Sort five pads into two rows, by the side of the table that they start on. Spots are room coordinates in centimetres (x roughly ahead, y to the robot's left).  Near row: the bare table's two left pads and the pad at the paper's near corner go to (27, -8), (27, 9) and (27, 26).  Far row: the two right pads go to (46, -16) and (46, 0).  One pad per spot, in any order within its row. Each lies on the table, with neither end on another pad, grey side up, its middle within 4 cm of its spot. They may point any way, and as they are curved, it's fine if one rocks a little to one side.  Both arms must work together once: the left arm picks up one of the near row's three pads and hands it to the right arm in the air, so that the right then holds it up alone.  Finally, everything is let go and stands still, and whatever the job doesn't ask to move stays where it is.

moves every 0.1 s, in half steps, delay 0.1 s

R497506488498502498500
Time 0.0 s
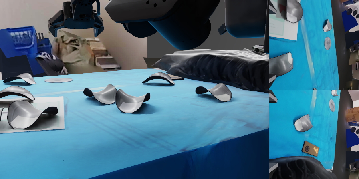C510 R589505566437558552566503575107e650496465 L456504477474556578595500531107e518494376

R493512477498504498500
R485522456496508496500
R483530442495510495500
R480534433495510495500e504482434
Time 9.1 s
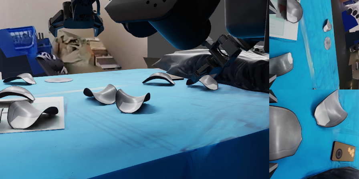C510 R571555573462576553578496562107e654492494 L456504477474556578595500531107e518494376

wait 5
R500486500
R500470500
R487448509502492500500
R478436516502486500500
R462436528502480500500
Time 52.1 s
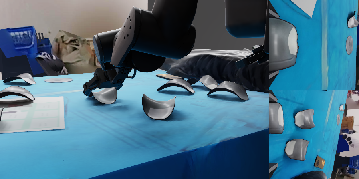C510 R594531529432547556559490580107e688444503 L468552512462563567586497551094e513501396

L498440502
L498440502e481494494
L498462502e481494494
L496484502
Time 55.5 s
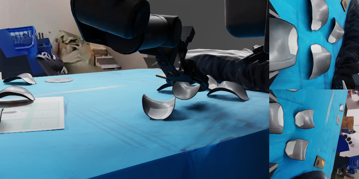C510 R594531529432547556559490580107e688444503 L549547497544563564583499445094e492491387

L521520496500506498500
L514516498500506500500
L512514499
L508508501
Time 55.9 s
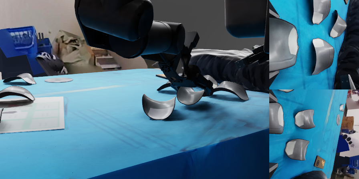C510 R594531529432547556559490580107e688444503 L552551496547563562581498441094e493492388

L506508501
L506510501
L506510501500502500500
L506510501
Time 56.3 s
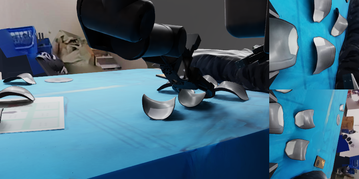C510 R594531529432547556559490580107e688444503 L554553496547563562581498441094e494492388

L504508502
L504504502502500500514
L502500502502500500513
L500500502500500500511
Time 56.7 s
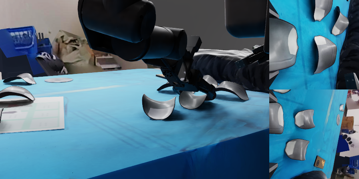C510 R594531529432547556559490580107e688444503 L554553496547563562580498441099e494493389

hold
hold
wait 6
L500488500
L500474500
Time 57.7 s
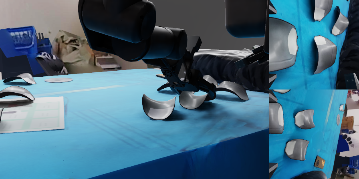C510 R594531529432547556559490580107e688444503 L554553496547563562581498441106e494493389

L500448504
L495430505
L492420513
L488420515
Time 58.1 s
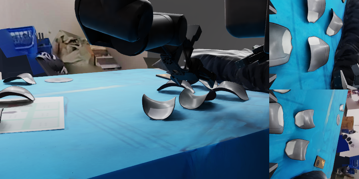C510 R594531529432547556559490580107e688444503 L553541497547563561581497441106e493492389

L490438513
L493456511
L497480506
L500490504
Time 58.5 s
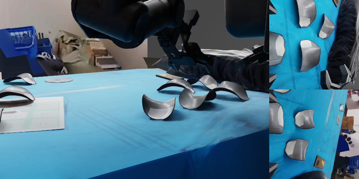C510 R594531529432547556559490580107e688444503 L552533499547563562581498441106e491492391

hold
hold
hold
hold
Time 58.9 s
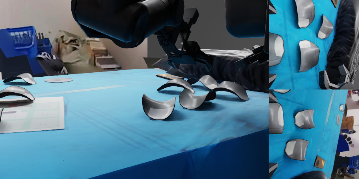C510 R594531529432547556559490580107e688444503 L552532499547563562581498441106e491492391

hold
hold
hold
hold
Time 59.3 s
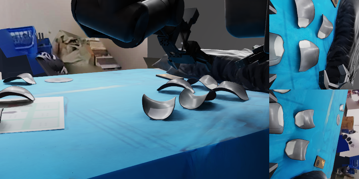C510 R594531529432547556559490580107e688444503 L552532499547563562581498441106e491492391

hold
hold
hold
hold
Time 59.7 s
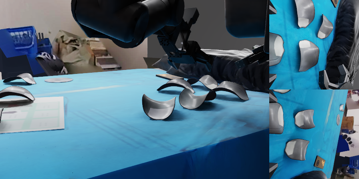C510 R594531529432547556559490580107e688444503 L552532499547563562581498441106e491492391

done
